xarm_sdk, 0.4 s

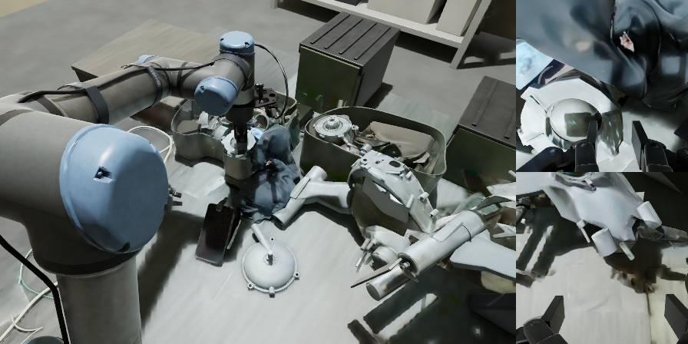R 379 -386 412, 47 2 -88, 4 -100 0, 88. L 639 437 159, 0 0 -100, -71 -70 0, 32. Camera 136 0 822, 52 39 -76, 60 -80 1
right.set_servo_cartesian([379.3, -386.2, 412.0, -179.8, -27.8, 2.1])
right.set_gripper_position(850)
left.set_servo_cartesian([639.1, 437.0, 158.5, -179.9, 0.1, -45.2])
left.set_gripper_position(313)

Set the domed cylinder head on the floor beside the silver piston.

left.set_servo_cartesian([638.5, 436.4, 144.5, -179.9, 0.2, -45.2])
left.set_gripper_position(283)
